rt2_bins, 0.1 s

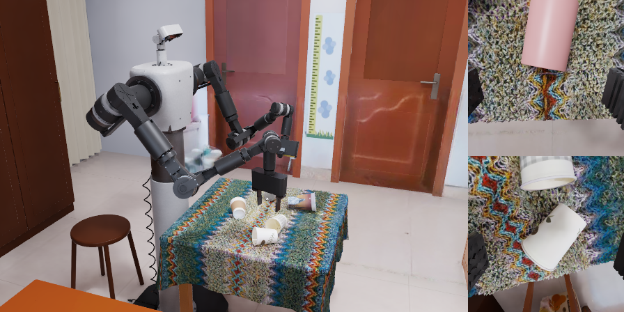R 552 -188 154, 1 2 -100, 95 -32 0, 80. L 485 259 141, -5 -30 -95, -100 2 4, 80. Camera 952 -1674 921, -32 88 -34, 94 35 0

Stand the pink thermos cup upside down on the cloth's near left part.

0 130 135 121 129 128 134 0 127 122 120 127 127 122 0
